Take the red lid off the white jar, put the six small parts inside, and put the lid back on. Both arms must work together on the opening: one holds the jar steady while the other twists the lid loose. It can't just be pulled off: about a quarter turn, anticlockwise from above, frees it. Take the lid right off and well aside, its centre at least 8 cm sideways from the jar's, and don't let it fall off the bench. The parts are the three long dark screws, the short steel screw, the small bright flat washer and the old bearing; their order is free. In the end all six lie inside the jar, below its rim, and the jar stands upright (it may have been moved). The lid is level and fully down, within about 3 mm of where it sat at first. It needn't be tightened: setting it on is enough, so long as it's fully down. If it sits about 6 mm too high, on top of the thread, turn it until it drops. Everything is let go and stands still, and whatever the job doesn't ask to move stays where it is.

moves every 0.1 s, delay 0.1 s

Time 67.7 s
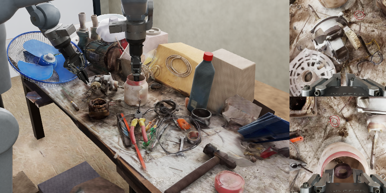C531 R493641511498600498497502600035e494521434 L441644532543590502450526418011e363511566

hold
hold
hold
R499501500500500500489
R499500500500500500489
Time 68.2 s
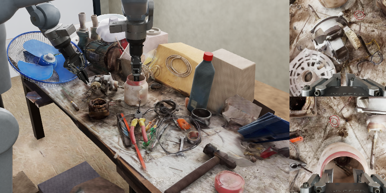C531 R493641511498600498497502600034e494521434 L441644532543590502450526418011e363511566

R499500500500500500491
hold
hold
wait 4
L501505500
L503509500
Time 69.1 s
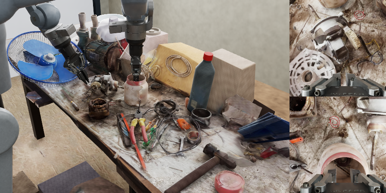C531 R493641511498600498497502600024e494521434 L442644532543590502450526418011e364511566

L502510499
L503508499
L503507499
L503507499
L504507499
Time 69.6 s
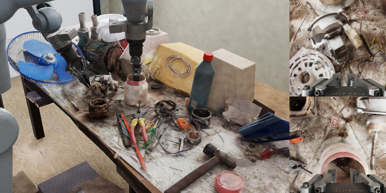C531 R493641511498600498497502600024e494521434 L443649532543590502450526418011e367514566

L504507499
L503504499
hold
hold
hold
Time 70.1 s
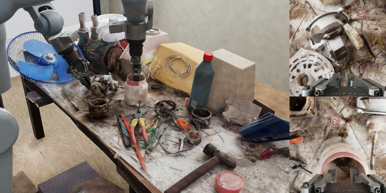C531 R493641511498600498497502600024e494521434 L444650532543590502450526418011e368515566

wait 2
L500501500
L501503500
L502503500
L502503500
L502503501
L501504501
L501504500
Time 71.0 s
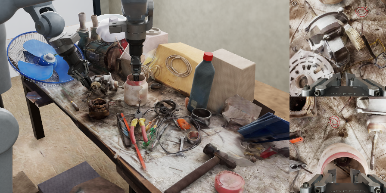C531 R493641511498600498497502600024e494521434 L445652532543590502450526418011e370516566

L500500500
L500500500
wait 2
L499501500
L499502500
L499502500500500500490
L499503500500500500490
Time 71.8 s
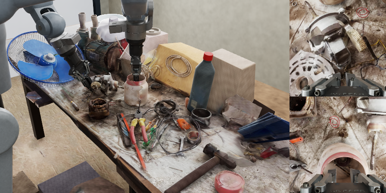C531 R493641511498600498497502600024e494521434 L445652532544590502450526418006e370517566

L499502500500500500495
L499502500
L498502500
L498502500
L498502500
L498502500
L498502500
L498501500
R501485500 L496499501
R501470500 L494496501
R502461501 L493493500
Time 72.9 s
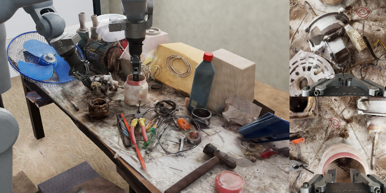C531 R493638511498600497497503600024e494519433 L445652532544590502450526418004e370517566

R500474501 L496494499
R503476495500501500500 L490496500
R506472488500502500500 L483497500
R508473490501503500500 L484497500
R510487483500506500500 L488485499500502500498
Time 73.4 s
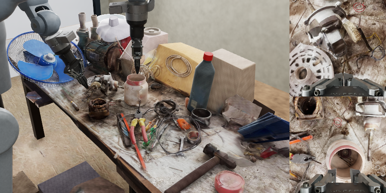C531 R495622508498600498500502600024e494511426 L439650533543590502450526418004e364513567

R514496473499508500500 L488473500501503501498
R516499471499508500500 L493465499502505502498
R513500476500507500500 L498463497502506502498
R510501479500506501500 L502461499503506501498
R507501487500504501500 L501476499502503500498
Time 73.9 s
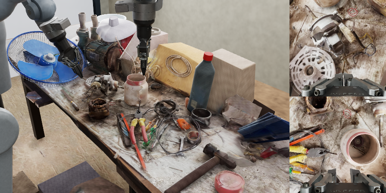C531 R501621497498600498512503599024e496509416 L437636533541591502443527422003e359503565

R509501485500505500500 L506478497502504501498
R512501478500506500500 L510473495502507503498e512468483
R512501479500506500500 L515472496503507501498e515466481
R513500478500506500500 L517481498504510502498
R515500473500508500500 L519487494505514505498
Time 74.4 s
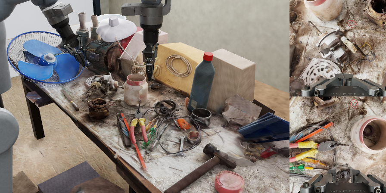C531 R506622489497600498521503598024e497509407 L440625531538593501434528430003e362490558

R520501467500510499500 L530488494506517505498e540479474
R518502468500509499500 L533492493506517505498e544482472
R518501469500509500500 L535495494506516505498
R518501468500509500500 L536496493505515504498
R518501468500509500500 L536498492504515504498
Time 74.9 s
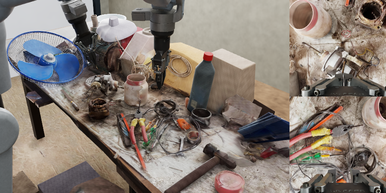C531 R515622473497600499536502593024e497510394 L454621526528596500414525455003e381483547

R518501468500509500500 L535499492505515505498
R519501468500510500500 L534499492504516505498e527514492
R519501468499510500500 L532499492502517504498e521520500
R519501468499509500500 L531500493501517504498
R520501468500508499500 L531499492502518505498
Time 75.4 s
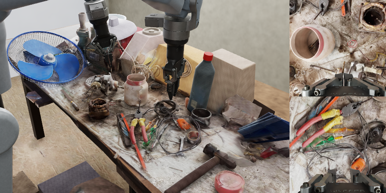C531 R524623456496600499552503585024e494511380 L471622521517598498402517488003e397489540

R520501467500508499512 L532499493502517505498e523524496
R519501467500507500512 L532499494502517505498e520531502
R520501468500507500518 L531501492500516505498
R520501467500508500511 L532500491501517504498
R520501467500508500516 L532499494502517504498e522533493
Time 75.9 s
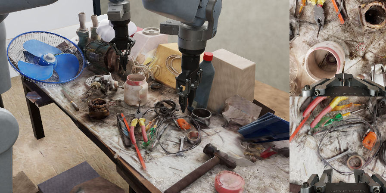C531 R533623440497600499563503578043e491514369 L485622516506600497402506521003e409501536

R520501467500507500511 L531499494502517505498e517553506
R520501467500507500517 L520500494500508502498
R520501467500508500511 L509500496
R520501467500508499516e494500489 L502498501e497510507
R520500467499507499511e494499490 L501499502e497512508
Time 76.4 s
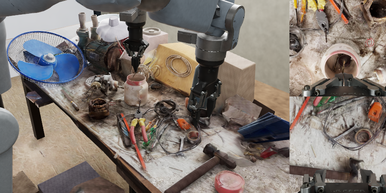C531 R542624425497600500572502569064e488516362 L494622514502600499407502536003e414514535

R520500467500507500517
R520501467500508500511
R520503465500509500518
R519504467500508500513 Le498509505
R517511468499509500517 Le498511506
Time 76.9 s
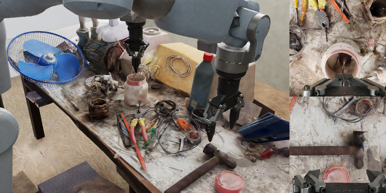C531 R551625409497600501581502559090e486517358 L493622515502600499406502535003e414516537

R516516469499510500511 L500501498
R511523478500509500506
R506525486500508500500
R502523491499506501500
R502512495499503500500
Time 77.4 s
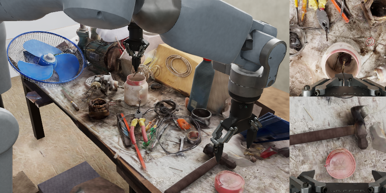C531 R555634401497600501588502548100e487520358 L493622514502600499406502535003e413519539

R502510497499503500500 Le499507503
R500511498 Le499508503
R500512498500502500500
R501509498
R501507499500502500500
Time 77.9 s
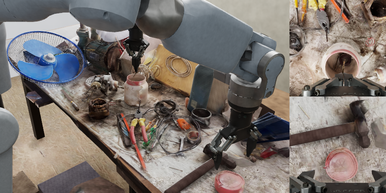C531 R556639401497600501589502545100e488521360 L493622514502600499406502535003e413520539

R501506499
R501506499500502500500
R500507499
R500506499500502500500
R500503498
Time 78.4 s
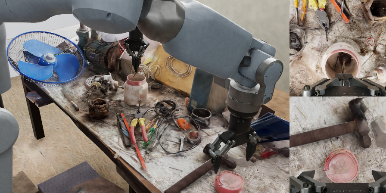C531 R556643401497600501591502542100e489522361 L493622514502600499406502535003e413521539

R501501499 Le499505502
Le499505502
hold
hold
hold
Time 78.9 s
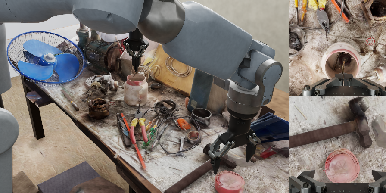C531 R556643400497600501591502541100e489522361 L493622514502600499406502535003e413523540

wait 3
L500511499
L501521498499501500498
L500529498
L500526500
L499522500
L500512500e500515501
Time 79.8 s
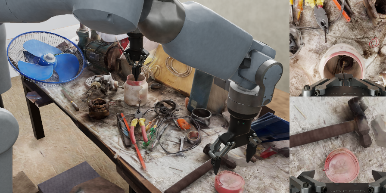C531 R556643400497600501591502541100e489522361 L494632514502600498407502536003e414528539

L500510499e500515501
L500510497
L499511498
L500509499
L500508500
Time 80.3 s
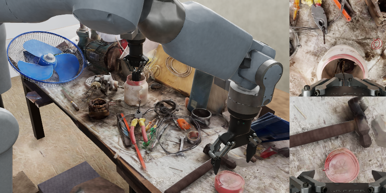C531 R556643400497600501591502541100e489522361 L493637513502600498407502536003e414533540

L500508500
L500508499e500513500
L500507499e500513500
L500504498500500501514
L501501500500500500508
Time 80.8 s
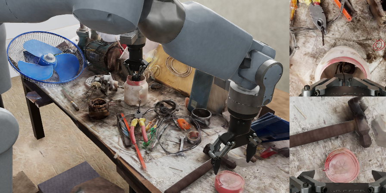C531 R556643400497600501591502541100e489522361 L493641513501600498407502536004e414537539

L501500499500500500506
hold
hold
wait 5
L500477500
L500453500
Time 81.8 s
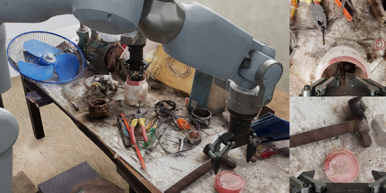C531 R556643400497600501591502541100e489522361 L493640513500600498407501536011e414536539

L505439504
L504442506
L506465518506500497500
L510484528511500494500
L507500532512500494500
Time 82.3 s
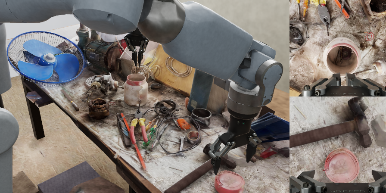C531 R556643400497600501591502541100e489522361 L495618518504600504406502535011e411524542

L507503534512500494500
L507510532511500495511
L506516527510500496511
L503526516506500498508
L501533506
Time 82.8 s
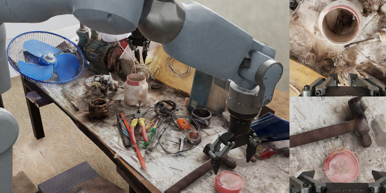C531 R556643400497600501591502541100e489522361 L498623533512597523406504535020e411523542

L500533503e501527501
L500528503e500526502
L500523499
L501512500
L501509500
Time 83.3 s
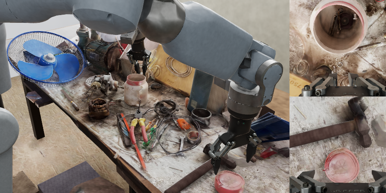C531 R556643400497600501591502541100e489522361 L498637533512597523407503536021e412534542

L501510501
L500511501e498514502
L501509501e497514502
L500508500
L500507500
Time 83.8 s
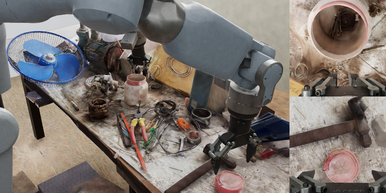C531 R556643400497600501591502541100e489522361 L498642533512596523407503535021e412538541

L501507500
L501507500
L501504501
Le497506502
Le497505503
